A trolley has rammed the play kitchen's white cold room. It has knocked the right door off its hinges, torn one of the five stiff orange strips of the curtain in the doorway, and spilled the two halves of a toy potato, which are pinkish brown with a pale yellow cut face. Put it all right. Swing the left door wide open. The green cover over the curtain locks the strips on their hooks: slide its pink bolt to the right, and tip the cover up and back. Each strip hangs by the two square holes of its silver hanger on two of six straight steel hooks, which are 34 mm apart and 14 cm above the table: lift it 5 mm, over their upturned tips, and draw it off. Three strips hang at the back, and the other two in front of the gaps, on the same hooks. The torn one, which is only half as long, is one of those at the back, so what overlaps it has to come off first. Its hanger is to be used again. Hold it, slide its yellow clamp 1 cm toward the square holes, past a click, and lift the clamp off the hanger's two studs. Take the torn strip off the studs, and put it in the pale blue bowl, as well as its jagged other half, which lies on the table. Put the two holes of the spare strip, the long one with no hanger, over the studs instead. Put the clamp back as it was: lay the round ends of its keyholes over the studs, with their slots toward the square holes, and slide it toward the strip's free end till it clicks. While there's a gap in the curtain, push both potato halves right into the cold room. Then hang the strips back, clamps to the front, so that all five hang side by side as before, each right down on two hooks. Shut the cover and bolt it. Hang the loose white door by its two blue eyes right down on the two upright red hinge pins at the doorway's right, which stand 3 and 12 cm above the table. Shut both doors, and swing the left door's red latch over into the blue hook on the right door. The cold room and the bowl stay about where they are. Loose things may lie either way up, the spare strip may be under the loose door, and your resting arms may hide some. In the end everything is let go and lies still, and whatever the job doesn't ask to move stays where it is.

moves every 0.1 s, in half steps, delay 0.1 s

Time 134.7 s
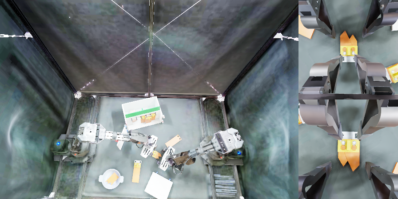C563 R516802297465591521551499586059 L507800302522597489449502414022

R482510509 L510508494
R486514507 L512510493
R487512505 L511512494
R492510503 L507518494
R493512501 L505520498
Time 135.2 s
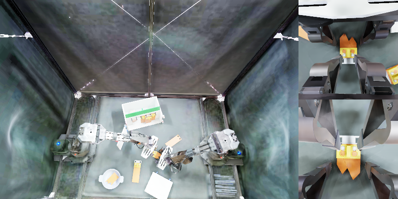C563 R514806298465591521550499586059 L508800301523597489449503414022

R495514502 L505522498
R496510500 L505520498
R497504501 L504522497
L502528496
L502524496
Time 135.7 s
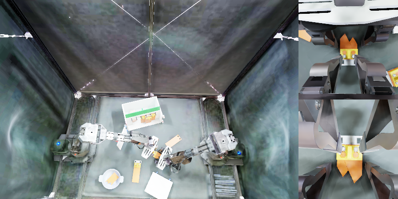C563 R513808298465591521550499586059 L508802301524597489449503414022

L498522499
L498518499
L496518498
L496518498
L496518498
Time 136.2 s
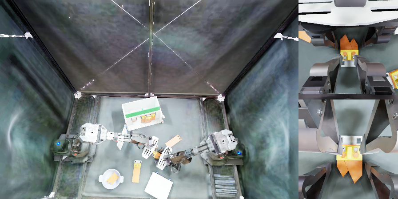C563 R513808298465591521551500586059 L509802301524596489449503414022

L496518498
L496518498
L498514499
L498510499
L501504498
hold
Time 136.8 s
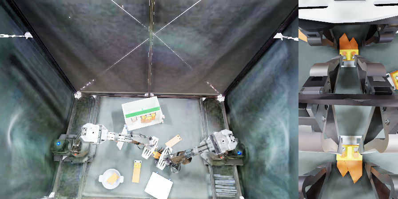C563 R513808298465591521551500586059 L508804301523597489449503414022

hold
hold
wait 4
R499506502
R500512500
R500514500
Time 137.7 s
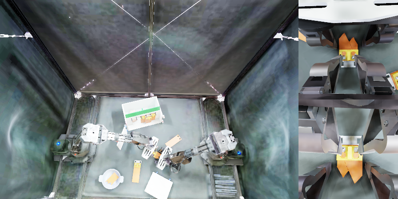C563 R513808298465591521551500586059 L508805301522597489449502414022

R502510501
R504508502
R505506503
R505506503
R505506503
R505506503
R505506503
R505506503
R505506503
R505506503
R505506503
R505506503
R505506503
R505504503499500497465 L498502499500500500479
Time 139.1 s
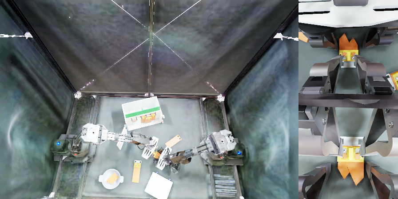C563 R512809298464591521551501586059 L509805301523597489449503414022

R505500503499500497465 L499500502500500500479
R505500503501502498478 L499500502500500500491
R504500502500502500482
R504502502500500500482
R504500502500500500482
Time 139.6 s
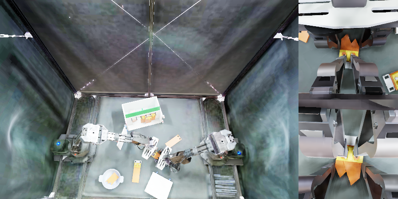C563 R512809298464591520551501586044 L509804301523597489449502414006

R505502503
R505502503
R505502503
R505502503
R504502500
R505502503
R504500502
R504500500
R504500500
R506500501 L494500504
R507500499 L488500507
R508500497 L481500511
R509500495 L478498514
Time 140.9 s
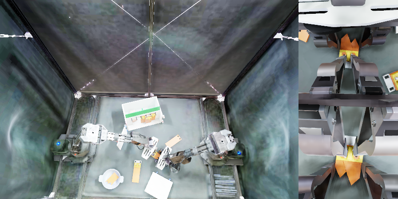C563 R512809298464591521551501586044 L508805301524597489449503414006

R510500494 L477498516
R510500494 L478498518
R511502494 L482500514
R508500497 L497498507
R504500497 L501498503
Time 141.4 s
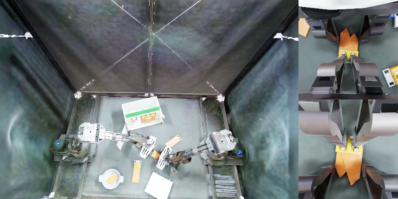C563 R512809298463591521551501586044 L505804302524596489449503414006

R501500498 L504498500
R500500500 L510498498
L511498496
L510498498
L507498499
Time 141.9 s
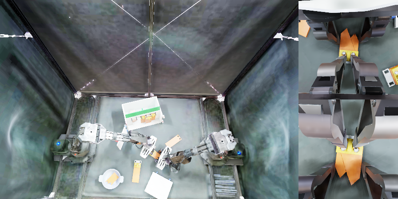C563 R512809298463591520551501586044 L506804302523597489449502414006

L506498501
L504500500
L504500500
L504500500
L504500500
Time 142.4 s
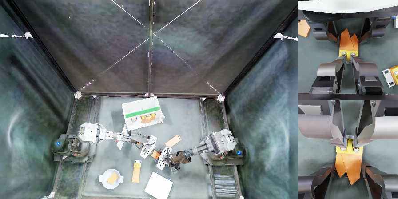C563 R512809298464591521551501586044 L506804302523597489449502414006

L504500500
hold
L504498500
hold
hold
hold
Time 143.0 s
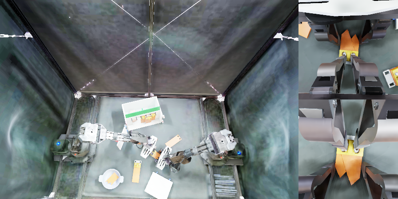C563 R512809298464591521551501586044 L507804302523597489449502414006

L504498497
L506496496
L507496494
L510494494
L508490493
L507486494
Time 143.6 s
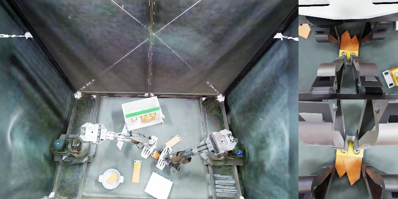C563 R512809298464591521551501586044 L507804302522597489449502414006

L506486496
L506488496
L502492496
L502492496
L502494496
L502494496
L502494496
L502494496
L502494496
L502494496
L501494498
L501494498
L501494498
L501494498
L495484502
L489472506
R496488500499500502490 L470474517
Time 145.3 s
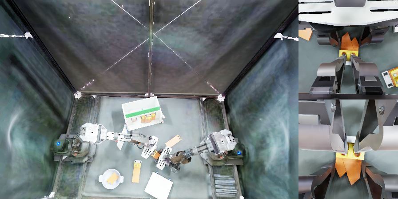C563 R512809298464591521551501586044 L508802302522597489449502414006

R492476498499500506490 L452480526
R488466497498500510490 L444488535
R484456497497500512490 L443490542
R484452497496500514490 L461498532
R484452497496502514490 L480506519
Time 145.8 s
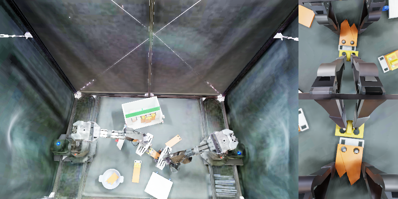C563 R511805298461590520551503586044 L499798306523597489449502414006

R482446496497500516490 L489508508
R484446497497500516490 L492506507
R486448496498500514490 L492504507
R488456497497502512490 L492504507
R495478497497502505490 L492504507
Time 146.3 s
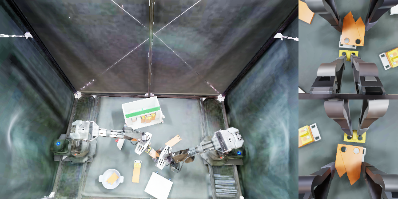C563 R509797298454587518550508586044 L498799307523597489449503414006

R496494498 L492502507
R496500498500500500490 L492502507
R500506500 L495502506
R500510500501500498490 L495502506
R500512500 L495502506
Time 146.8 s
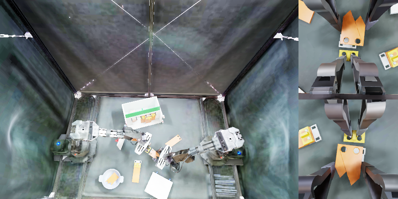C563 R509797298454587519551508586044 L497799307523597489449502414006

R500508500 L495502506
L495502506
L495500506
L497498505
hold
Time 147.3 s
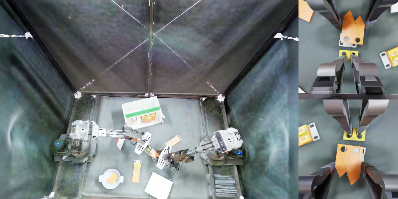C563 R509798298455587519551508586044 L497799308523597489449502414006

hold
hold
R520486481497502501490
R540472461495506502490
R550462450494506504490
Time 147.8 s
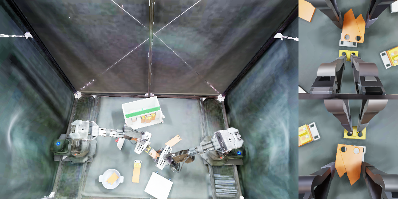C563 R509798297455587519552508585044 L497799308523597489449503414006

R521460446487514509490
R492460447478522514490
R470462451474528517490
R456456448472530518490
R452460451472530518490
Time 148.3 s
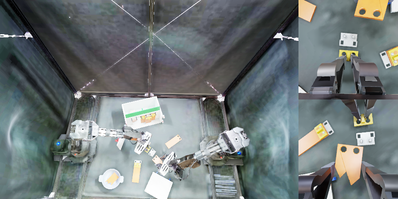C563 R512790286451586514563524574044 L497799308523597489449503414006

R453468454471532515490
R453472458472532513490
R451472459473532511490
R452474462473532511490
R452474462471532511490
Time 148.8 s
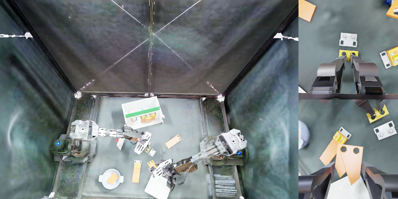C563 R503785277445583509576544548044 L497799308523597489449502414006

R451476464471532511490
R450474465470532512490
R452476466470534512490
R451476468471532511490
R451476468469532510490
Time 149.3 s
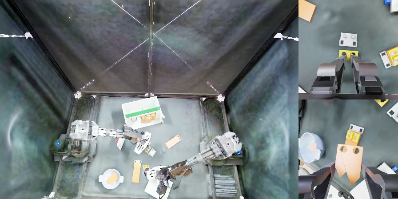C563 R494782271442581506581557516044 L497799308523597489449502414006

R450476470469532510490
R449476472469534510490
R450478474469534510490
R449478476469534510490
R451480477469532510490
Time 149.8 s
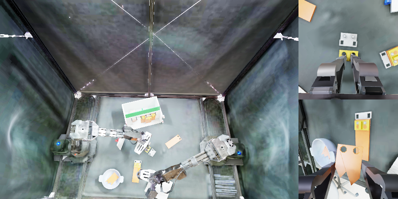C563 R484780266439579504577561481044 L497799308523597489449502414006

R449478481469532510490
R448478484469534510490
R447478486467534509490
R446478488467534509490
R446480492467534509490
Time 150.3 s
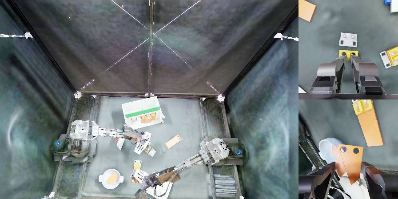C563 R475780261436577502566556450044 L497799308523597489449502414006

R446480492467534509490
R445480494469534510490
R444480496469534510490
R444480496467534509490
R444478498466534511490
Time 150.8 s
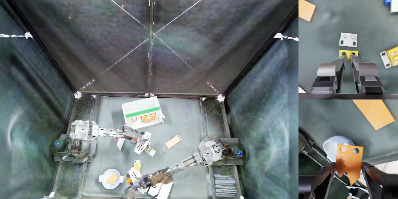C563 R466780260434575501549544425044 L497799308523597489449502414006

R443478500466534511490
R444480502466534511490
R444482507466534511490
R444482507468532512490
R443484509468532512490
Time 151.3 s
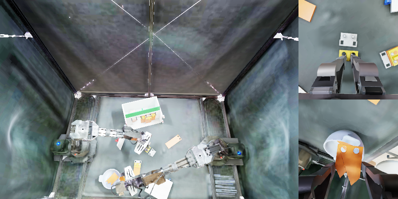C563 R455782259431573501523523405044 L497799308523597489449502414006

R441484512469532510490
R442492515469530510490
R442500515471528511490
R455508512482518509490
R466506506492508507490
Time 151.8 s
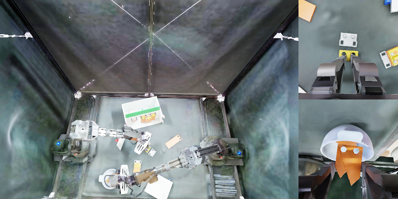C563 R445788261430571501500502400044 L497799308523597489449502414006

R477490502497502507490
R479486501497502507490
R479486503496500509490
R479488503497500507490
R480480504498500508490
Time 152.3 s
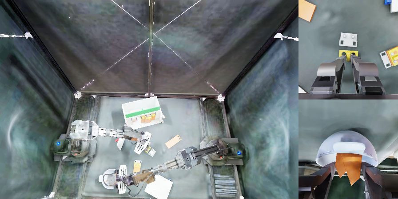C563 R442794261430571501498500400044 L497799308523597489449502414006

R485480504498502508490
R484478506498500508490
R483482503498500508490
R483482503499500506490
R483484503497500505490
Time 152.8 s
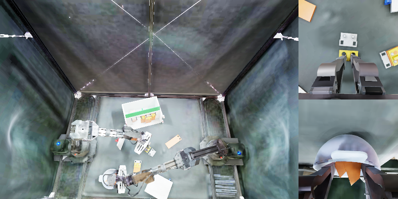C563 R441797261429571501498500400044 L497799308523597489449502414006

R483476503498500508490
R487472505499500506490
R488472503499500506490
R489474504
R489472504497500505490
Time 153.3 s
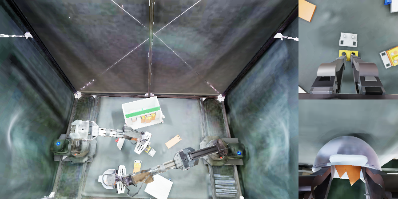C563 R440798261429570501498500400044 L497799308523597489449502414006

R489474504
R489472504
R489472504
R490474506
R490474506
R491474505
R491474505
R489472504
R489472504
R491474505
R491474505
R486458507500500509490
R481444509499502511490
R481444509499500511490
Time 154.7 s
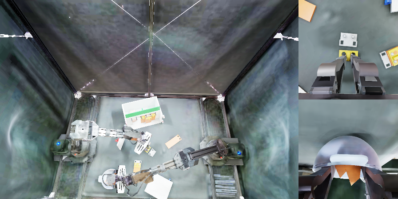C563 R440798261429570501498500400044 L497799308523597489449502414006

R483450508498500510490
R489462506498500508490
R492468503499500506490
R494472499
R496478500498500504490
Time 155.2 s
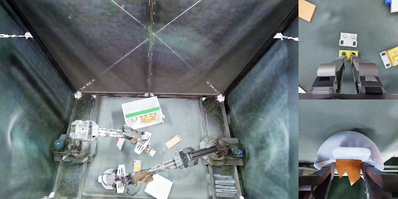C563 R439796262428569501498500400044 L497799308523597489449502414006

R498484499
R498488499
R498484499
R496480503
R496478500
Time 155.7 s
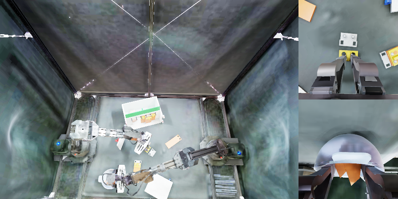C563 R439798262428569501498500400044 L497799308523597489449502414006

R495476502
R495476502
R495476502
R495476502
R494474499
R495474497
R496478498
R496478498
R495478502
R495478502
R495478502
R496478498
R496478498
R496478498
R496478498
R495478502
R496478498
R496480498
R496482498
R496484498
R496484498
R496484498
R496484498
R496484498
R496484498
R496486503
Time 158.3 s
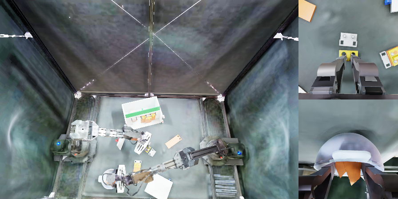C563 R439797262428569501498499400044 L497799308523597489449502414006

R498490499
R498494499
hold
hold
hold
R500500500501500498514
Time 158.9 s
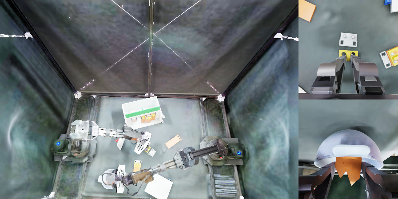C563 R439796262427569501498499400044 L497799308523597489449502414006

R500500500501500498512
R500500500500500500509
R501506503
R500506500
R502506501
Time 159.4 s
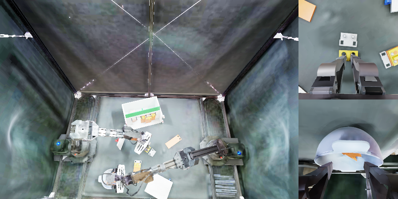C563 R439795262427568501498499400054 L497799308523597489449502414006

R506468501
R513432500
R538416489505494494500
R562422481512486488500
R582460472516482481500
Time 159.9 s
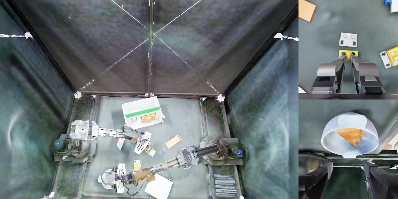C563 R442782262427569501499500400054 L497799308523597489449502414006

R591490466516480479500
R589508471516480479500
R589516484517480477500
R591518494520480476500
R585518498517482477500
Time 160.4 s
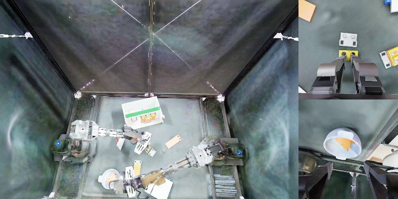C563 R459776257436577500513512402054 L497799308523597489449502414006

R588522501517480477500
R590526507518480475500
R586526510517482477500
R586528514518482475500
R588532519518482475500
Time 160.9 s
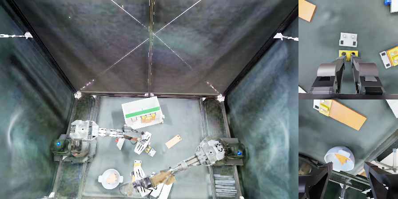C563 R476775259447585503529521407054 L497799308523597489449502414006

R589534522518482475500
R587536527516484475500
R587540532517484473500
R587540536517484473500
R562536527512490479500
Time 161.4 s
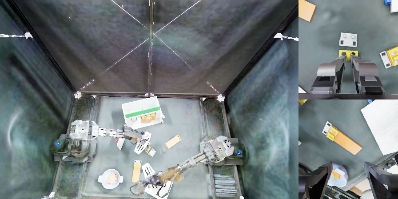C563 R493777265459591508543527414054 L497799308523597489449502414006

R561538531510490478500
R567542540512490475500
R578544550515490472500
R556538540511494476500
R556540542511494476500
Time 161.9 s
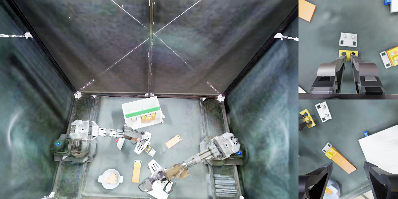C563 R505780272469594512554528420054 L497799308523597489449502414006

R562544551510494474500
R573548561512494470500
R556542546509496476500
R556542546509498476500
R559544552508498473500
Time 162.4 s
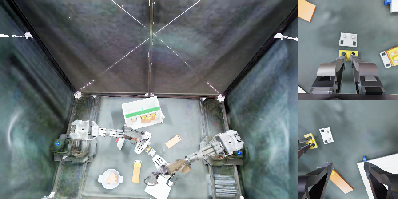C563 R515783281480597517560525424054 L497799308523597489449502414006

R570548564508500468500
R551542551507500475500
R552542549506502474500
R558546556505502471500
R565550568505504467500
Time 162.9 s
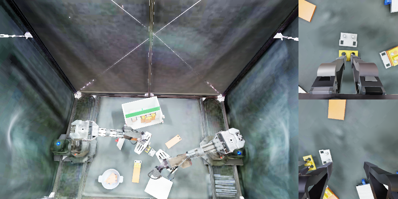C563 R524787291493598521564520426054 L497799308523597489449502414006

R550542552506504474500
R550542550504506473500
R553546556501508470500
R557550567502510468500
R550548554502510472500
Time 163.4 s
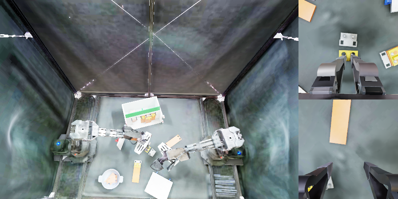C563 R531791303507597522563513423054 L497799308523597489449502414006

R544548543499508473500
R540546537498508475500
R540544537498508475500
R538542531499506478500
R535538523499504478500
